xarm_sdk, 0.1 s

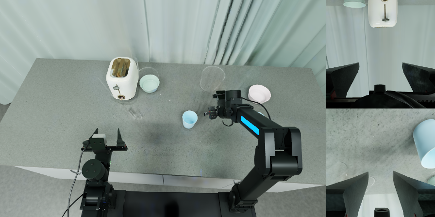R 403 -219 121, 45 18 -87, -16 98 11, 38. L 246 261 249, 100 3 -9, -3 100 2, 83. Camera -28 20 923, 49 3 -87, 2 -100 -2
right.set_servo_cartesian([403.4, -218.5, 121.0, 172.6, 28.3, -174.0])
right.set_gripper_position(388)
left.set_servo_cartesian([245.7, 261.4, 248.9, 165.4, 84.6, 167.3])
left.set_gripper_position(850)

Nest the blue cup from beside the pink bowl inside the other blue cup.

right.set_servo_cartesian([398.1, -246.3, 126.2, 172.5, 28.0, -178.4])
right.set_gripper_position(439)
